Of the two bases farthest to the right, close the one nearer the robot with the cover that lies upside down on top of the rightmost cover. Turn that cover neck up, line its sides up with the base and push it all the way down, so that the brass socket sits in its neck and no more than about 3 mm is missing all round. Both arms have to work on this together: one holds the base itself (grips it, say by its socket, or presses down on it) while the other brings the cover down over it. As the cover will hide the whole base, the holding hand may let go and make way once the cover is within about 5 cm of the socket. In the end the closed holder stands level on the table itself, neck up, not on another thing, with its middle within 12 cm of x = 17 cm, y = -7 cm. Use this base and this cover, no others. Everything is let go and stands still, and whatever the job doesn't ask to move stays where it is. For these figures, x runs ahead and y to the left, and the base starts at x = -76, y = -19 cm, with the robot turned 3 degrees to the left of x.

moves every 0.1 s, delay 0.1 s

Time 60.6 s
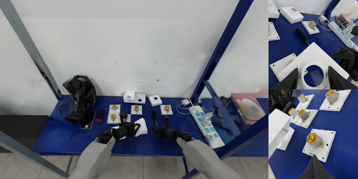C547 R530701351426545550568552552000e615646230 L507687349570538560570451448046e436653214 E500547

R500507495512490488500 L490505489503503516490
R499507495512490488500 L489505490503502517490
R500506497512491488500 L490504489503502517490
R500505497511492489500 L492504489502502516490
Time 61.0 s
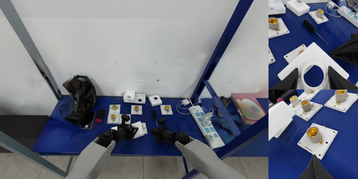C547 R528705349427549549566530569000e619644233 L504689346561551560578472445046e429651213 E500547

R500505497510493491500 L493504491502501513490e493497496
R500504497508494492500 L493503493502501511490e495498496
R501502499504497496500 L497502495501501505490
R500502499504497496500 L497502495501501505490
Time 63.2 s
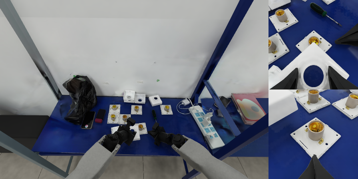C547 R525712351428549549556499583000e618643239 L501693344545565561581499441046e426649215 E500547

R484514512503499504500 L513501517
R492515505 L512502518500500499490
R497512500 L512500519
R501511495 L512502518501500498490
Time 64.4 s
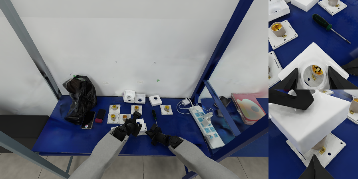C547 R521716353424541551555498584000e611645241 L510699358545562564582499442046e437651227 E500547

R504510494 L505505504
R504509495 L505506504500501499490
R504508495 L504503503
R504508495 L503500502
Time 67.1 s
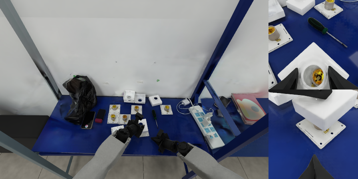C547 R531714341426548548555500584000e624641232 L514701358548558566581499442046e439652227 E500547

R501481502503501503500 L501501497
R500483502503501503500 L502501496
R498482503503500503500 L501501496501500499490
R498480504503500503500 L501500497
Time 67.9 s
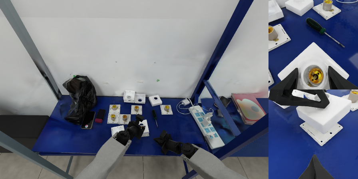C547 R534710337426547548555500584000e629639229 L515701357549556567581499442046e440653225 E500547

R493485508503500503500
R494485508503500503500
R493485508503500503500
R495489507502501503500
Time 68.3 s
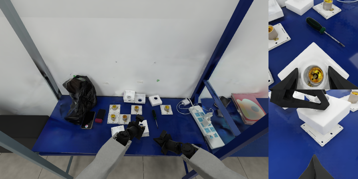C547 R534709337426547548555500584000e630639229 L515701357548556567582499442046e440653225 E500547

R497493505
R498496503
R497497501
R498498500
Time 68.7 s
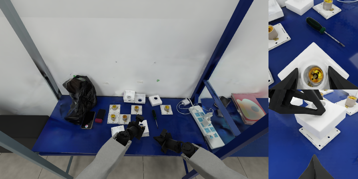C547 R534707339426545550555499583000e629639229 L515701357548556567582499442046e440653225 E500547

hold
hold
hold
L499506495501501499490
L499511490
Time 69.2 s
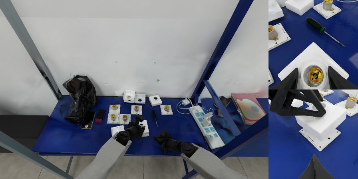C547 R533707339426545550555500583000e629639229 L515701357549555568582499442046e440653224 E500547

L498516490501501499490
L497519493
L497514499
L498509502
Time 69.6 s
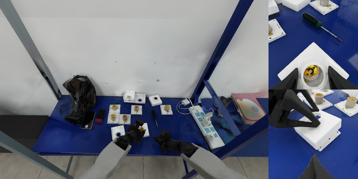C547 R533707339426545550555500583000e629639229 L516707353550554568581499441046e440653222 E500547

L501504504
L502503505
L502503505
L503503505498500501490
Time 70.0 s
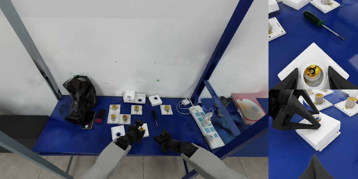C547 R533707339426545550555500583000e629639229 L516708354550553568581499441046e441653223 E500547

L503503505497500502490
L503503505497500503490
L503504505495500504490
L503506505493500505490
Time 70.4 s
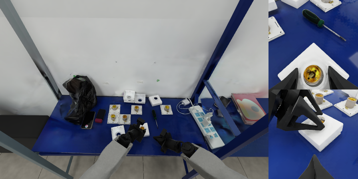C547 R533707339426545550555500583000e629639229 L517709356548557566581499442046e442653226 E500547

L503506504492500505490
L503506504493500505490
L502506503494500504490
L501508501495501503490
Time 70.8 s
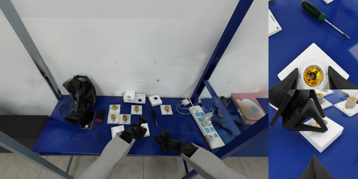C547 R533707339426545550555500583000e629639229 L518711358544566560581499442046e444653230 E500547

L499506500497500502490
L497504499
L498505498
L498505498
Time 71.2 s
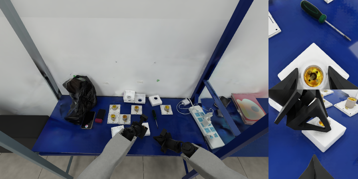C547 R533707339426545550555500583000e629639229 L519711359543568559581499441046e445652233 E500547

L498504498
L497504498
L497504498
L498504498
L499503498
L499503498
L499503498
L499503498
L499502499
L499502499
L499502499
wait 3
L500499499500500500514
L500497499500500500513
L499486498500501500522
L498475498500500500514
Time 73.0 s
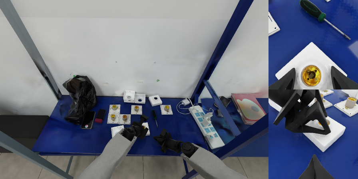C547 R533707339426545550555500583000e629639229 L519711358543570557581499441058e445652232 E500547

L490461491502500499515
L486449484504500498509
L478450474505501498509
L473458467504501498506
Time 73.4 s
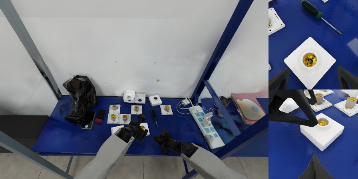C547 R533707339426545550555500583000e629639229 L514700351542571556581498441076e439652226 E500547

L483475478503500499500
L496487494
L506489504503501498500
L508482510504501497500
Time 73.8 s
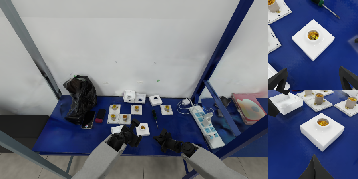C547 R533707339426545550555500583000e629639229 L506698340540573555582499442080e430651216 E500547

L506482510505500497500
L503487508503500498500
L502495502
L501499501
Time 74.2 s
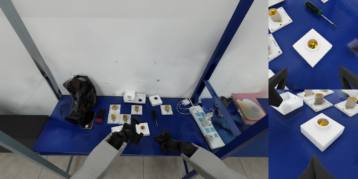C547 R533707339426545550555500583000e629639229 L507693343542570558581499442080e430651217 E500547

hold
hold
hold
hold
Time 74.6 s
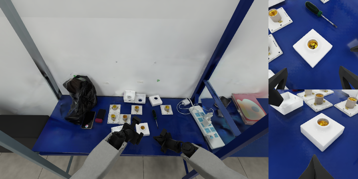C547 R533707339426545550555500583000e629639229 L507693343542570558581499442080e430651217 E500547

hold
hold
hold
hold
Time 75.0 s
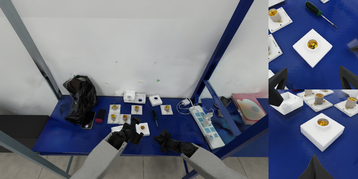C547 R533707339426545550555500583000e629639229 L507693343542570557581499442080e430651217 E500547

hold
hold
hold
hold
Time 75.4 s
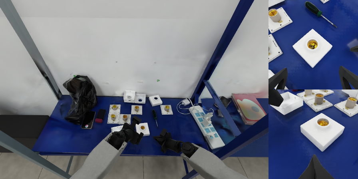C547 R533707339426545550555500583000e629639229 L507693343542570557581499442080e430651217 E500547

done
